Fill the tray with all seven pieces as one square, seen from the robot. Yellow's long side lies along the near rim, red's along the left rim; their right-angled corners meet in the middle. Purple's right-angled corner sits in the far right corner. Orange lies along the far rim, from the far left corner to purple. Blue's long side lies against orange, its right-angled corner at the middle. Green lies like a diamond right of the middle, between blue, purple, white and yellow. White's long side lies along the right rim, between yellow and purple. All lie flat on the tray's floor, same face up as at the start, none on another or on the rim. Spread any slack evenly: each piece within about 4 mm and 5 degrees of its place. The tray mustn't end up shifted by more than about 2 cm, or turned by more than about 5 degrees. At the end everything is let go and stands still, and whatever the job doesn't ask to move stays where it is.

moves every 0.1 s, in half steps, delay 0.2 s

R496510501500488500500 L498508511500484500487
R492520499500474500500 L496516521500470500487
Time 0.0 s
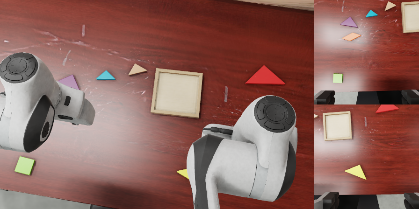C571 R548734302502600502598499482079e526651187 L437738322501600498598499482078e418650210

R486540499500462500500 L492534544500456500500
R479558498498456500500 L487550561500450500505
R477576496498458500500 L486566578498452500500
R477586496498460500500 L487574586496454501500
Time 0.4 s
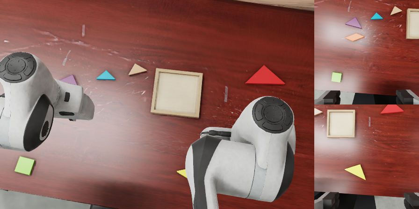C571 R547735302502600503600499493079e526651187 L436738325501600500600499495065e418649213

R479582498496464501500 L491570583494460499500
R480584500496466501500 L491570585494462499500
R478586500496466501500 L492570587495462497500
R480586500496466501500 L491566585498462498500
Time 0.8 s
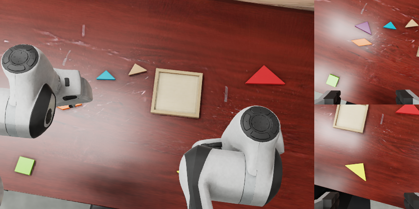C571 R543745301501600503599499511079e529649189 L433747335500600501599500517065e422645227

R478592500496466499500 L491570585498462498500
R477594498496466499500 L491572585498462498500
R479592498496468499500 L491572581498464498500
R479594498496466501500 L489574583498462498500
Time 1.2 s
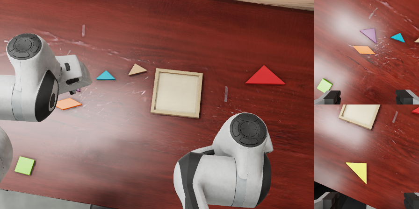C571 R540755301500600503597499526079e531647196 L431755345500600501594500534065e424644243

R481594497496466501500 L489578583498462498500
R482592499496466501500 L488576579498464498500
R483594497496466499500 L488580579498464498500
R484594499496466499500 L488582579498462498500
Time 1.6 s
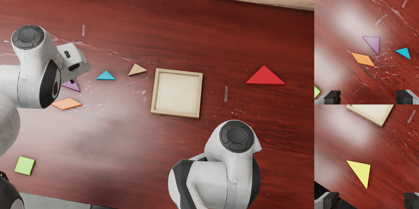C571 R537766301500600503592499540079e533645206 L429764356500600501586499551065e424646259

R486592499496468499500 L488580576498464500500
R487592498496466499500 L487586574498462500500
R489592496496466499500 L485590570498460500500
R491584496496468499500 L485584562500464500500
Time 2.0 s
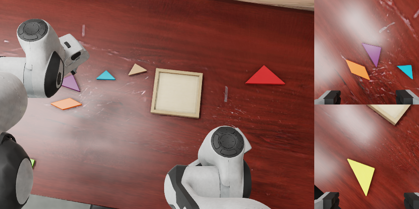C571 R534777301500600503584499554079e534644220 L428774365500600500576499565065e424650273

R493580497496466499500 L488586555500462500500
R496574499496466499500 L491580549500462500500
R496566501496470501500 L496572542500464500500
R498558502496472501500 L498564533500466500500
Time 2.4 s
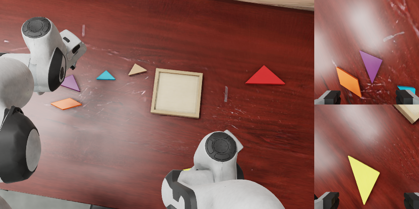C571 R533788300500600502575499566079e533645234 L426785373500600500563500578065e424657286

R497550505496474501500 L501554526500468500500
R495544507498476498500 L500546522500470500500
R493538505498478498500 L499538518500474500500
R493532505498484500500 L499532516502480500500
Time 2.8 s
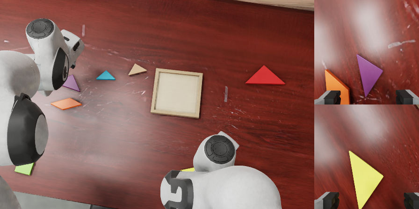C571 R533794300500600501565499576079e532647243 L425793376500600499550501587065e425662293

R494530503498484500500 L501530514502482500500
R496530503498486500500 L500530512502482500500
R501530504498486500500 L500530510500482500500
R503532504498488500500 L500530510500484500500
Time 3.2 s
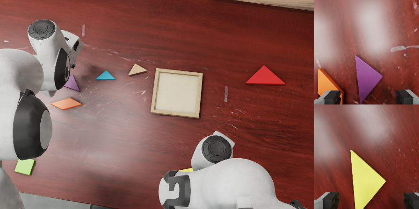C571 R532797300500600501558499581079e532648247 L425797378500600499542501591065e426664296

R503528504498492500500 L502526510500488500500
R503524504 L501520508502492500500
R502520502 L501516508502494500500
R502516502 L501512506
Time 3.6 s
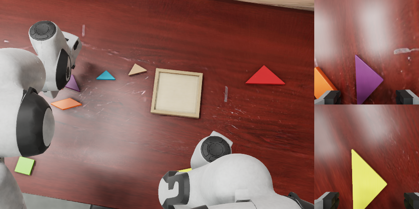C571 R532799300500600500555500584079e532649250 L425799378500600499537501593065e426666297

R502514502 L501510506
R502512502 L501510506
R500510502 L501510506
R500506502 L501510504
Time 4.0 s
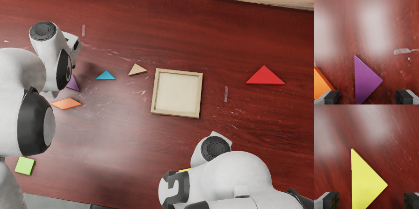C571 R532800300500600500554500584079e532650252 L425800378500600500536500593065e426666298

L500506502
hold
hold
hold
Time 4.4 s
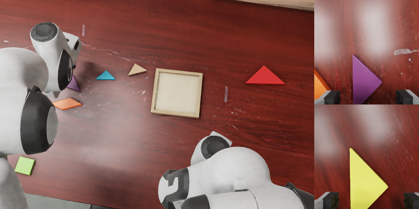C571 R532801300500600500554500584079e532651254 L425801379500600500535500594065e427667299

hold
hold
hold
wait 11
R499500496
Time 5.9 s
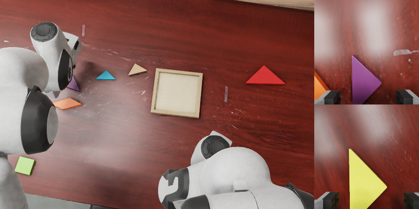C571 R532801301500600500554500584079e532651254 L425801379500600500535500594065e427667299

R499500496
R499500496
R499500496
hold
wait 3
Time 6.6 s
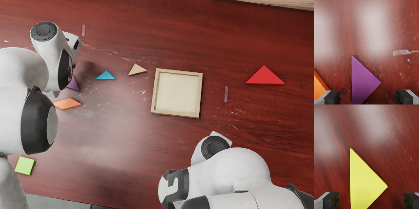C571 R532801300500600500554500584079e532651253 L425801379500600500535500594065e427667299

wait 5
R500510500 L500510500
R500518498 L500518500
R500528498 L502528500
R500538498 L502536502
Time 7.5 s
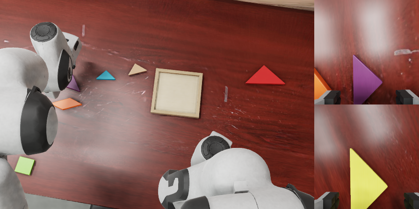C571 R532801300500600500554500584079e532651253 L425801379500600500534500594065e427667298

R500538500 L503536504
R502542502 L503540507
R503544504 L504542509
R503540506 L504540511
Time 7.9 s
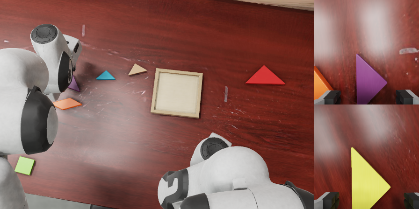C571 R532802299500600500553500585079e532651255 L425802377500600498534501594065e427667299

R501540508 L503538514
R502538510 L503538514
R503536514 L503536516
R503536514 L503534518
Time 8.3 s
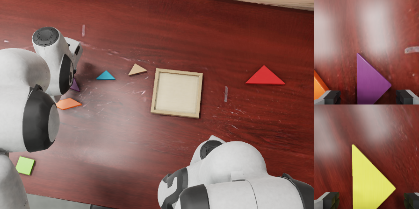C571 R532805298500600499553501585079e531653258 L425805376500600498535502594065e427669300

R503534516 L503532518
R501532514 L503528518
R501530514 L502526520
R501528514 L502526520
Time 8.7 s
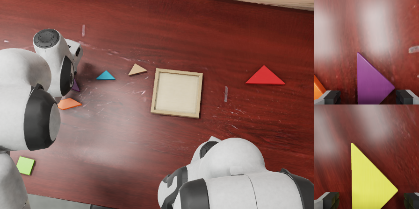C571 R532807298500600499554501584079e532654260 L425807376500600498534502594065e427670301

R501526514 L502524520
R501524514 L502524520
R503522514 L502524520
R502522512 L502524520
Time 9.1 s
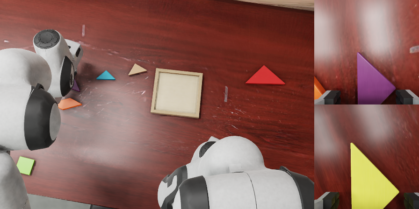C571 R532807298500600499553500585079e532655262 L425807376500600498534502594065e428670301

R501520506 L501522518
R500514502 L501518516
R500508498 L500510510
L499502506
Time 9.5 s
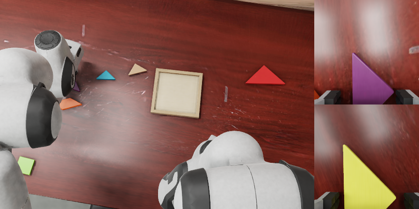C571 R532810300500600500554500584079e532657265 L426810377500600500534500594065e428671303

R500494498 L498494502
R500492500 L500494498
R500490500 L499496496
R500490500 L501496494
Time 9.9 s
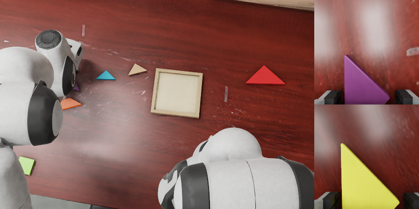C571 R532811300500600499554501584079e532658267 L425811379500600500534500594064e428673304

R500492500 L501496494
R500492500 L501496494
R500492498 L501496494
R502492498 L501496494
R501494496 L499496494
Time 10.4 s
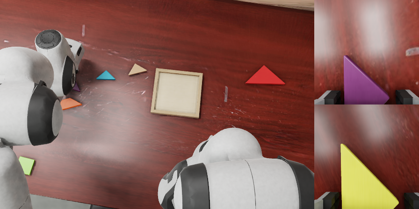C571 R532811300500600500554500584079e532658267 L425811379500600500535500594064e427673304

R501496494 L499496494
R501498492 L499496494
R501500492 L499496494
R501500494 L499496496
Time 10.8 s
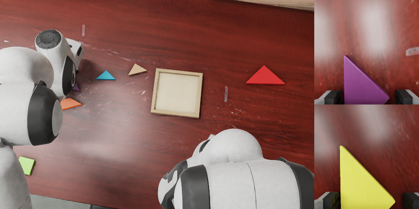C571 R532810301500600501554500584079e532658266 L425811379500600500535500594064e427673304

L500494498
L500494498
L500494498
L500496498
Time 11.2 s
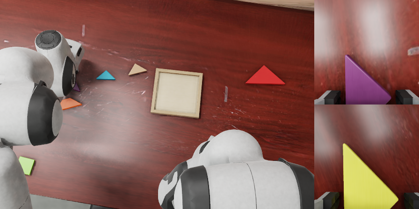C571 R532810300500600500554500584079e532658266 L425811379500600500535500594064e427673304

hold
hold
hold
hold
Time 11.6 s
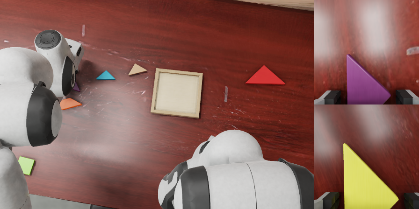C571 R532810300500600500554500584079e532657265 L425810378500600500535500594064e427672304

R500500502500498500482
R500500502500498500482
R500500502500498500494
R500502502500500500494
R502502502500500500494
R502502502500500500504
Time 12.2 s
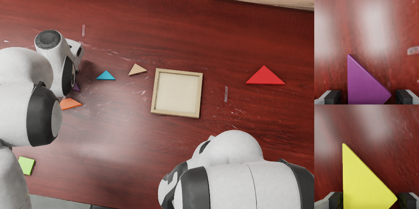C571 R532810300500600500553500585067e532657265 L425810378500600500535500594064e427672304

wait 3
R498484502
R499468504
R493446526500494498500
R486428547502486498500
R477430571502484498500
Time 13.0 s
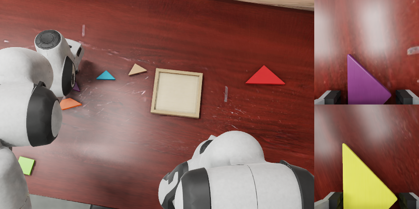C571 R532809300500600499553501585067e532656263 L425810378500600500535500594064e427672304

R467438585502482498500
R464454588502484498500
R464472592500484498500
R465486594500486498500
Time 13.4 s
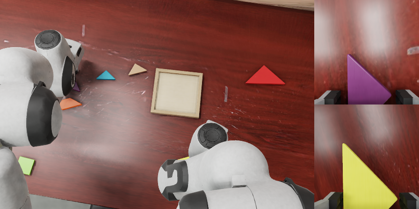C571 R530799309501600499546500589067e531652255 L425810378500600500535500594064e427672304

R465494596498486498500
R461506599498484498500
R458514601498484498500
R454522604498484498500
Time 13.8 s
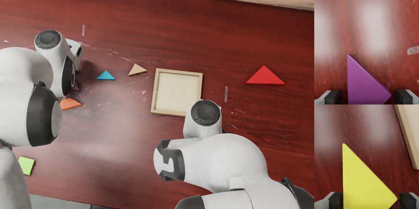C571 R527793322502600500540499592067e530652255 L425810378500600500535500594064e427672304

R452528604495484497500
R450530605495482497500
R453530598496484499500
R454532592498484498500
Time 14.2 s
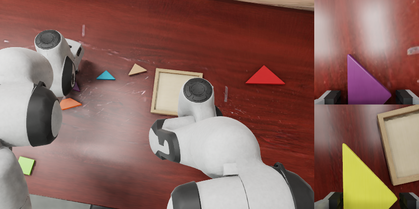C571 R524792336503600500532499595067e529655261 L425810378500600500535500594064e427672304

R456532581498484498500
R460532570498486498500
R463530552498488500500
R465530543498488500500
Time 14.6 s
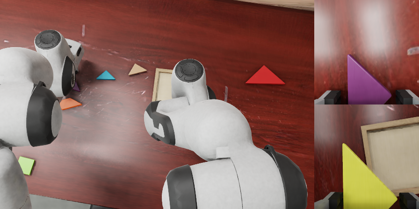C571 R521794348505600500525499597067e527659268 L425810378500600500535500594064e427672304

R466528537498488500500
R467528533498490500500
R467526531498490500500
R469526528498492500500
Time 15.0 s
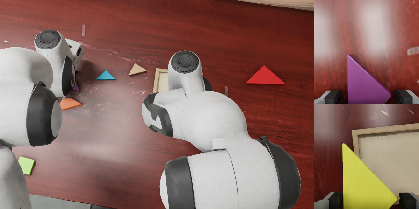C571 R519795354505600500520499598067e527663272 L425810378500600500535500594064e427672304

R470528524498490500500
R471532520498490500500
R471534518498490500500
R472532513498494500500
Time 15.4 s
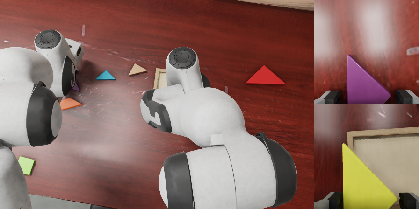C571 R518796357506600500516499599067e526665274 L425810378500600500535500594064e427672304

R472526511
R473522509
R473518507
R473516507
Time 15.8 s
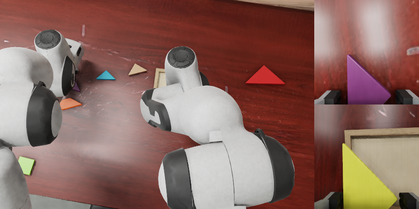C571 R518798358507600499513500599067e526666276 L425810378500600500535500594064e427672304

R472516505
R476516504
R483514505
R493508503
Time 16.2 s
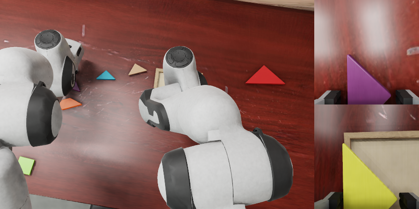C571 R516799359506600499512500599067e526667277 L425810378500600500535500594064e427672304

hold
hold
R502496500
R502496498
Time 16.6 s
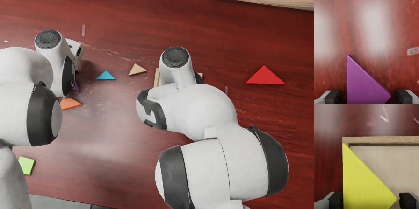C571 R514801359506600499511501599067e525669278 L425810379500600500535500594064e427673304

R502496498
R502496498
R502496498
R502496498
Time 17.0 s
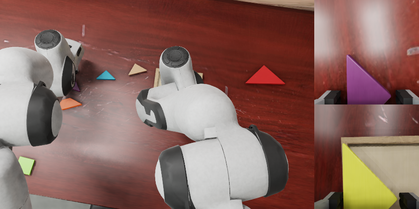C571 R514801359506600499512500599067e525669278 L425810379500600500535500594064e427673304

R502496498
R502496498
R502496498
R502496498
R502496498
R502496498
R501496496
R501498496
R501500496
R501500494
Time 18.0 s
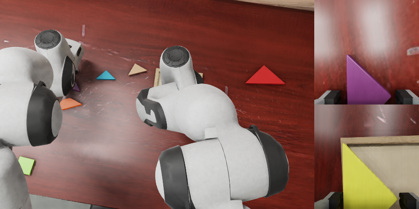C571 R515800360506600499513500599067e525668278 L425810379500600500535500594064e427673304

R501500496
R501500496
hold
hold
hold
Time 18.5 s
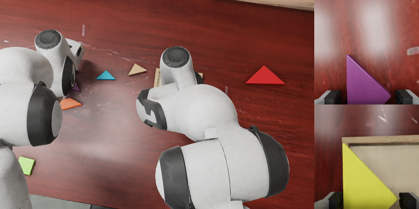C571 R515800359506600499513500599067e525668278 L425810379500600500535500594064e427673304

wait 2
R500510502
R500518502
R501526504
R499532506
R499532508
R498534511
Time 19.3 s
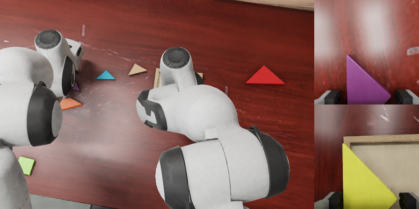C571 R515801358506600498513501599067e525668278 L425810379500600500535500594064e428673304

R499532514
R499532516
R497530517
R497530517
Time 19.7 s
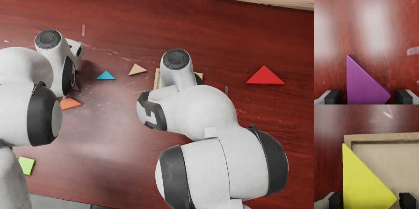C571 R515803357506600497513502599067e525669278 L425810379500600500535500594064e428673304

R497530519
R497528519
R497528519
R498526521
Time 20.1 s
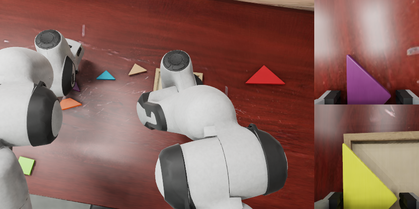C571 R515804357506600497513502599067e525669279 L425810379500600500535500594064e428673304

R498524521
R498522521
R498522521
R498522521
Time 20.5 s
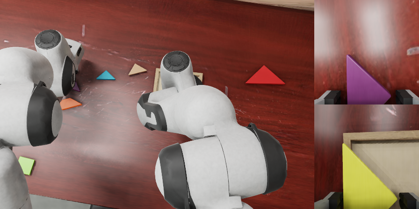C571 R515805357506600497513502599067e525670280 L425810379500600500535500594064e428673304

R497520519
R499516514
R499508508
R501502504
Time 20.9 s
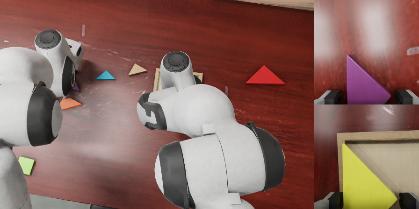C571 R515807359506600499513501599067e525672281 L425810379500600500535500594064e428673304

hold
R500494498
R499492496
R501494496
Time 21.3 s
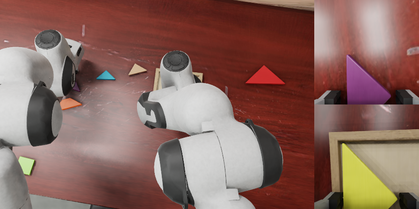C571 R515808360506600499513500599067e524673282 L425810379500600500535500594064e428673304

R501494496
R501494496
R501494496
R501494496
R501494496
R501494496
R501496494
R501498494
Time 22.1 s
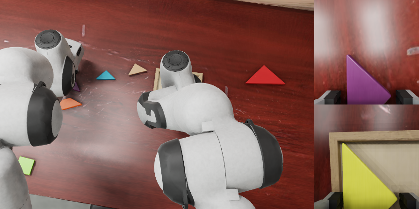C571 R515808360506600499512500599067e524673282 L425810379500600500535500594064e428673304

R501498494
R501500494
hold
hold
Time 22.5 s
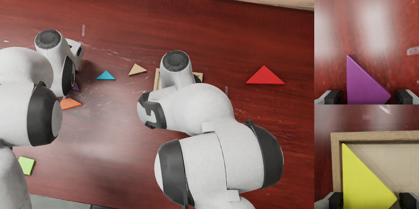C571 R515808360506600499512500599067e524673282 L425810379500600500535500594064e428673304

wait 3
R498500500
R498500498
R496500499
R495500497
R493500497
R493500495
R493500495
R491500496
R491500496
R491500498
R491500498
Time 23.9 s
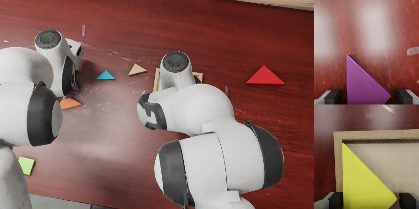C571 R515808359506600499512501599067e524672281 L425810379500600500535500594064e428673304

R493500497
R494500499
R496500499
hold
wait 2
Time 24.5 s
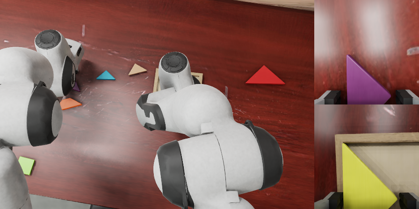C571 R514808359506600499513501599067e524672281 L425810379500600500535500594064e428673304

hold
R500500500500500502514
R500500500500500502509 L500498500
R500500502500500502508
L500496500
R506486501
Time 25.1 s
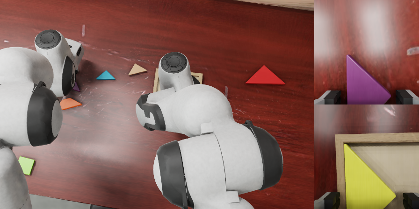C571 R514808359506600499513501599076e524672281 L425810379500600500535500594064e428673304

R511470502 L500496500
R535454502500498502500 L500496500
R557442500 L500496500
R558448497 L500496500
